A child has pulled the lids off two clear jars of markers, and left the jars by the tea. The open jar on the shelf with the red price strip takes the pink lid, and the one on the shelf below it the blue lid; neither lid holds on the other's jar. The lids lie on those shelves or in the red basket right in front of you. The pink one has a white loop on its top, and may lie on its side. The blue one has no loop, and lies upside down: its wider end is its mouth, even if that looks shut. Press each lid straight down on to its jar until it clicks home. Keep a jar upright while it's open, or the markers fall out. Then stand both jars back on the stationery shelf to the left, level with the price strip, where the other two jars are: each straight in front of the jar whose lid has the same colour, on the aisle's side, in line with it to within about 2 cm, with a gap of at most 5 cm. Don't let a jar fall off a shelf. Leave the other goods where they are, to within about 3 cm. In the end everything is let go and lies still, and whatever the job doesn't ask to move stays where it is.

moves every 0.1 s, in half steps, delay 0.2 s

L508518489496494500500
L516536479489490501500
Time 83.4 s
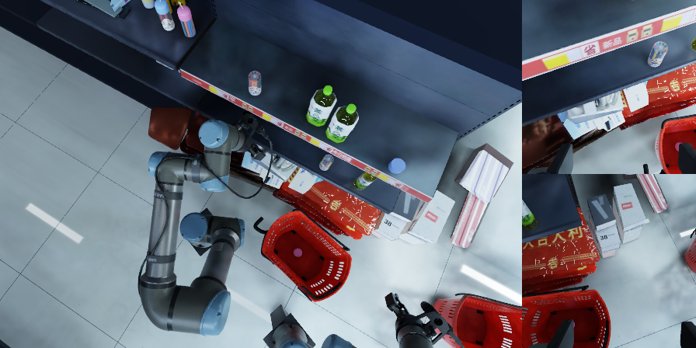C573 R616745216536589529565498424088 L497747353537589527564497423088

L533572454478480500500
L542592441471472501500
L551612428468466503500
L551614428470464506500
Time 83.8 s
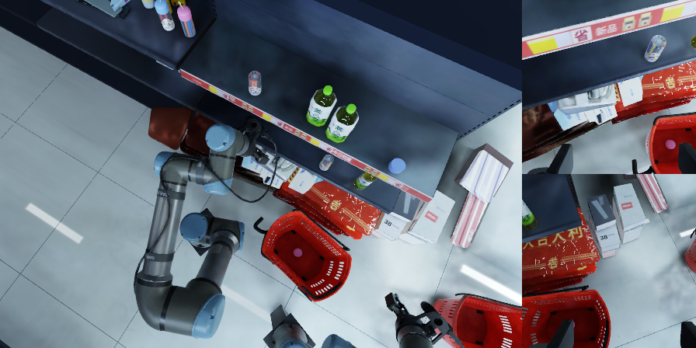C573 R616745216536589529565498424088 L501755348535591522570490429088

L553618427470464508500
L554618429474464511500
L553616427477464512500
L553616427479464515500
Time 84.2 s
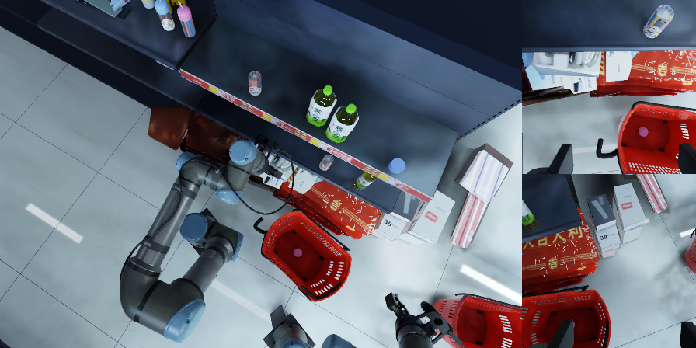C573 R616745216536589529565498424088 L511776334527595511585482450088

L553616427481462516500
L553618427485464519500
L551618428489464519500
L551618428490464521500
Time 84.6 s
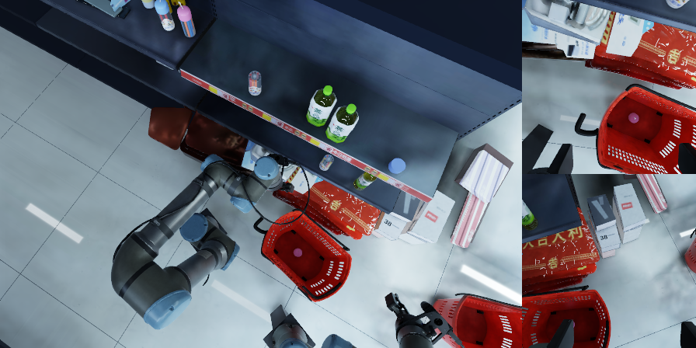C573 R616745216536589529565498424088 L520797321517599504595485473088

L551616428495462521500
L553616427497462521500
L551616428502464521500
L551616428504464521500
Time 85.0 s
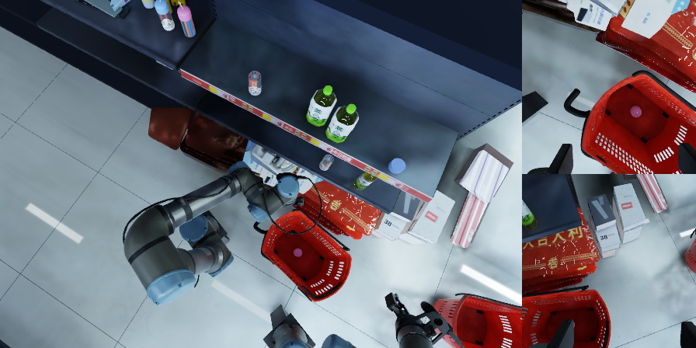C573 R616745216536589529565498424088 L530818308503600501600497497088

L552614429508466521500
L554616429512466519500
L554616429515466517500
L554616429517466516500
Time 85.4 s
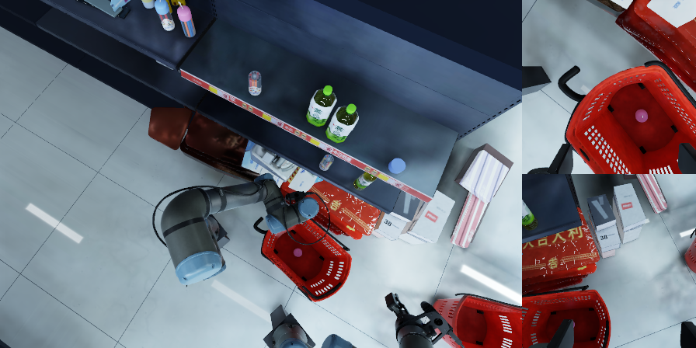C573 R616745216536589529565498424088 L539840295490599503598509520088

L552614429521468514500
L554616429522468513500
L552616429526470512500
L555616430527470509500
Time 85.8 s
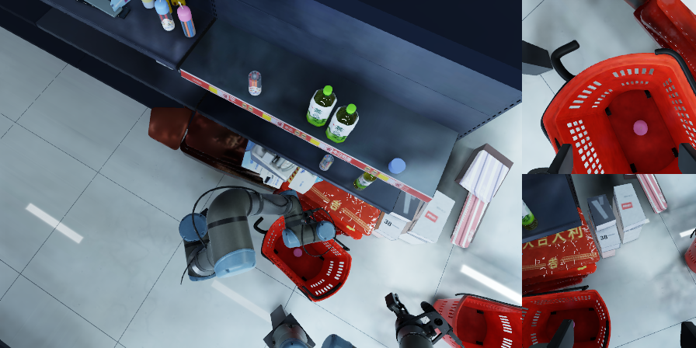C573 R616745216536589529565498424088 L549861282478597511590515541088

L552616429530472505500
L552616429532472502500
L545622437530476501500
L539628449524480499500
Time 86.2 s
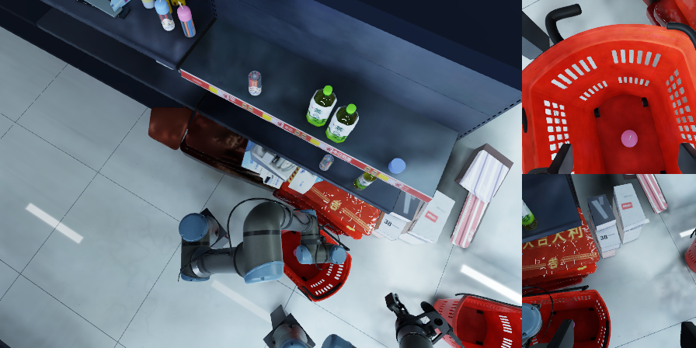C573 R616745216536589529565498424088 L559882269470593523580511560088

L525638465515488499500
L520644477511492499500
L512648487504496500500
L509648491
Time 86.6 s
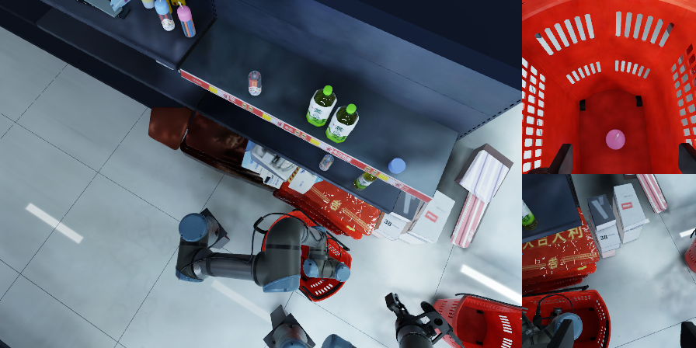C573 R616745216536589529565498424088 L566905260468589532572501569088

L506648495
L504648496
L504648496
L503648496
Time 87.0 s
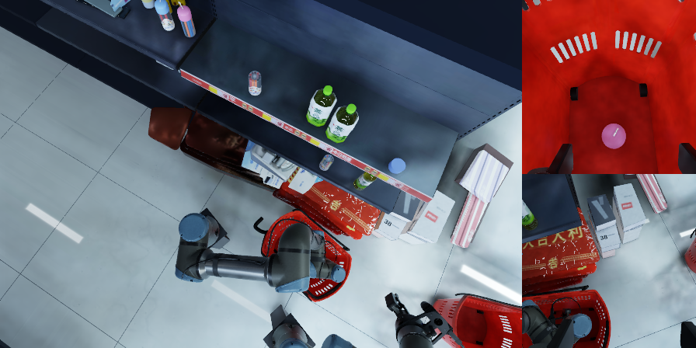C573 R616745216536589529565498424088 L567932259467588533571500570088

L504644496
L504638496
L503606496
L501580497
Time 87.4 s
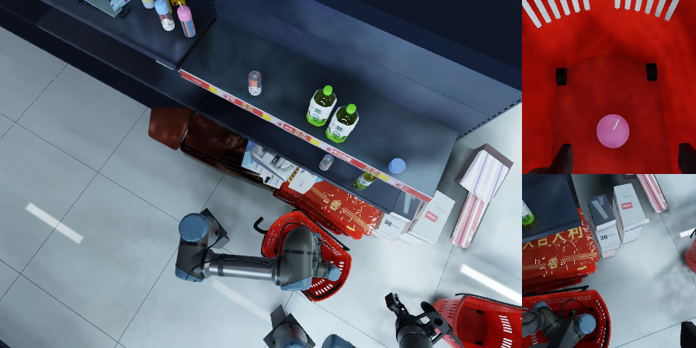C573 R616745216536589529565498424088 L568958258467588533571500570088

L499538498
L499518498
hold
hold
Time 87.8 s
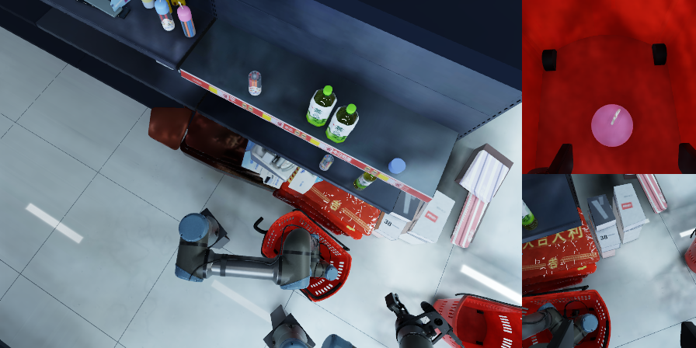C573 R616745216536589529565498424088 L569971258467588533571500570088

hold
L495518498
L490534498
L480562501
L475576504
L472578512
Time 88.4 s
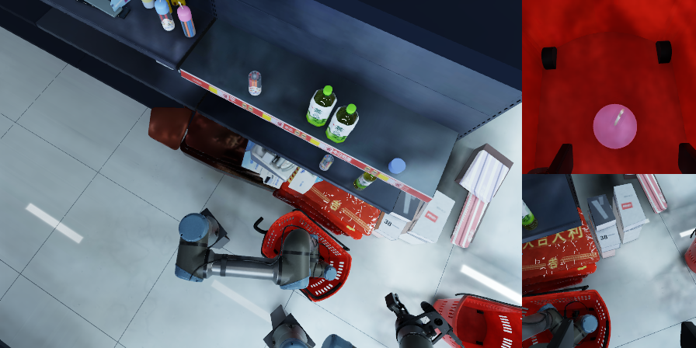C573 R616745216536589529565498424088 L568975258467588533571500570088

L476568519
L481552521
L485544519
L490526512503500501460
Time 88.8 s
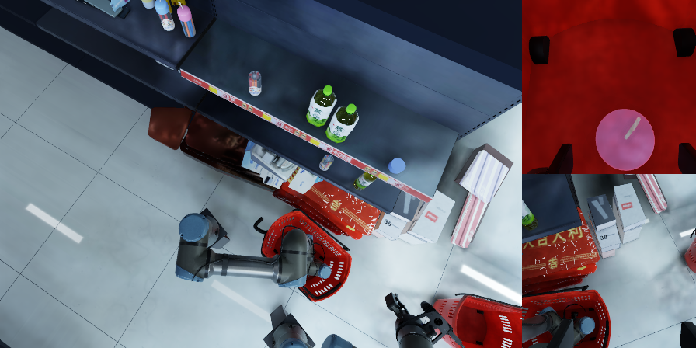C573 R616745216536589529565498424088 L563988260467588533571500570088

L495514507503500501460
L498502501501500502460
L498502501500500500460
L498502501500500500460
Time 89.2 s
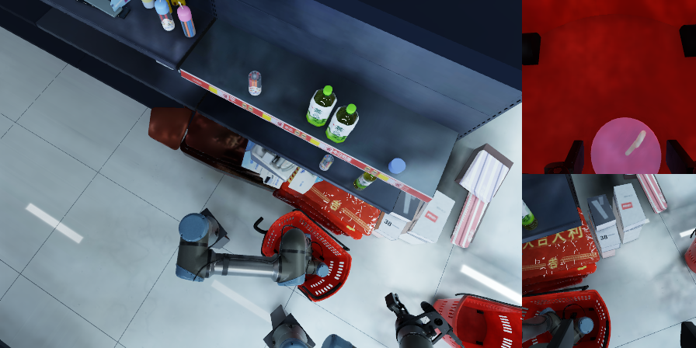C573 R616745216536589529565498424088 L562992262467588534571500570064

L500502500500500500460
L498502501500500500460
L498500501500500500460
hold
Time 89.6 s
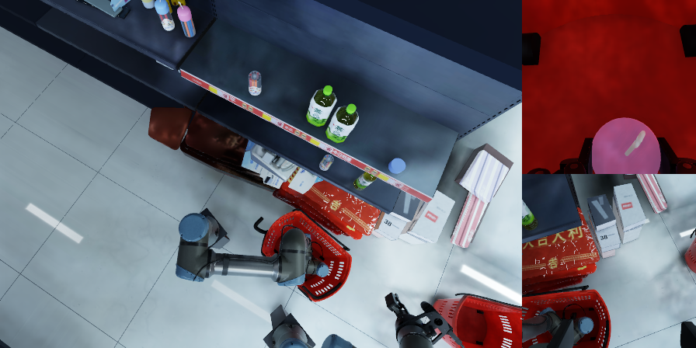C573 R616745216536589529565498424088 L562992262467588534571500570055

hold
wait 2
L500474500
L500450500
L502404499
